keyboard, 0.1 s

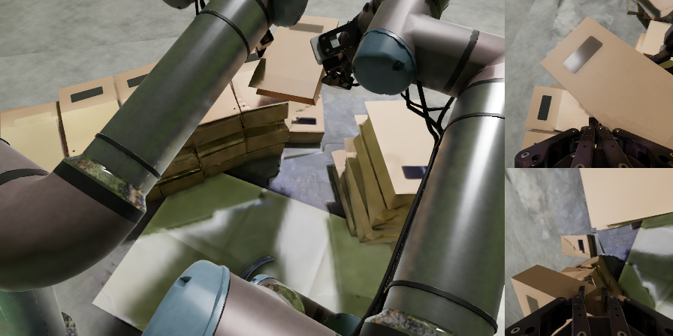R 160 447 565, -24 87 44, -21 39 -90, 30. L 19 440 633, 22 96 16, 42 6 -91, 1. Camera 871, 0 81 58, 100 0 0

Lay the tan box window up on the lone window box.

R> d4 w3 L> d3 f1 w4 x1
